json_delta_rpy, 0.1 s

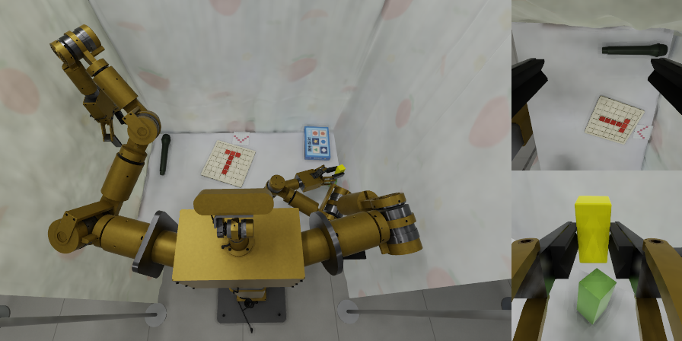R 375 -435 105, 37 -89 -28, -90 -42 13, 27. L 404 467 392, 0 3 -100, 100 2 0, 91. Camera -200 -48 1248, 46 0 -89, -1 -100 -1

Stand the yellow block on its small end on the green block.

{"right": {"position": {"x": -5.5, "y": 4.8, "z": -0.9}, "rotation": {"roll": -0.2, "pitch": -2.7, "yaw": 1.5}, "grip": 0.18}}
